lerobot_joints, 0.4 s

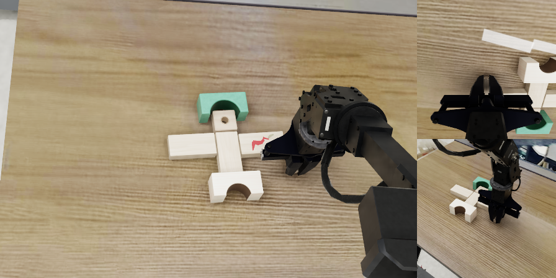R joints -5 13 33 1 43 -8, 274 -23 18, 0 0 -100, -5 100 0, 8. Camera -8 212 738, 39 -16 -90, -6 -99 15
{"j1.pos": -4.7, "j2.pos": 12.6, "j3.pos": 33.4, "j4.pos": 0.5, "j5.pos": 43.4, "j6.pos": -8.0, "grip.pos": 14}

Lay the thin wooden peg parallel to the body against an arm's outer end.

{"j1.pos": -4.4, "j2.pos": 13.3, "j3.pos": 33.6, "j4.pos": 0.6, "j5.pos": 42.7, "j6.pos": -8.5, "grip.pos": 0}
